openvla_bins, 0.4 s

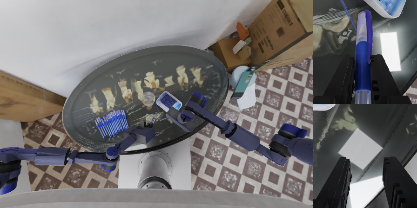R 121 104 790, 0 22 98, 79 59 -13, 20. L -37 130 793, 51 -26 82, 85 6 -52, 9. Base. Head 0 76. Camera 932, 0 -22 -97

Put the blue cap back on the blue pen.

128 128 128 128 128 128 65 127 113 119 107 115 119 0 128 128 128 128 128
